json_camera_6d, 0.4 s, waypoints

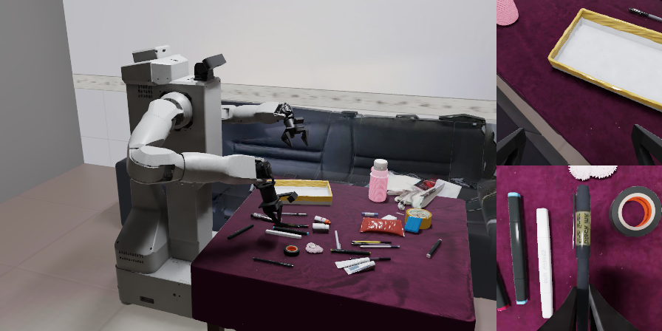R 112 213 1729, 31 92 23, -37 34 -87, 10. L 259 -106 2304, 29 85 -44, -93 13 -35, 89. Base. Head 0 60. Camera 880, 0 -94 -34
{"right": {"position": [0.112, 0.213, 1.729], "rotation": [0.877, -0.183, -0.444, -0.366, 0.343, -0.865], "gripper": 0.010}, "left": {"position": [0.259, -0.106, 2.304], "rotation": [0.242, -0.510, -0.825, -0.927, 0.131, -0.352], "gripper": 0.089}, "base": [0.000, 0.000, 0.000], "head": [0.000, 1.048]}

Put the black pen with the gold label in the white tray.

{"right": {"position": [0.137, 0.190, 1.791], "rotation": [0.890, -0.198, -0.412, -0.325, 0.359, -0.875], "gripper": 0.000}, "left": {"position": [0.258, -0.106, 2.303], "rotation": [0.235, -0.512, -0.826, -0.929, 0.132, -0.346], "gripper": 0.089}, "base": [0.000, 0.000, 0.000], "head": [0.000, 1.048]}
